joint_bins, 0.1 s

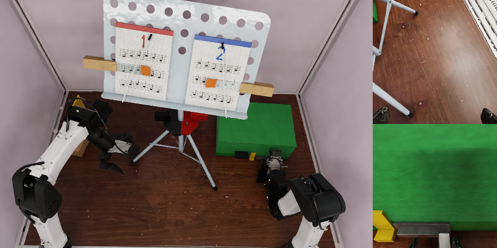R joints 15 107 17 67 16 7, 372 -354 29, 92 -5 -38, -5 -100 1, 33. L joints -19 108 104 -87 40 91, 294 186 206, -23 -60 -76, -94 34 1, 94. Camera -123 -12 1113, 53 0 -85, 1 -100 1

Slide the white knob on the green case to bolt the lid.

132 128 130 125 133 131 87 128 128 128 128 128 128 255
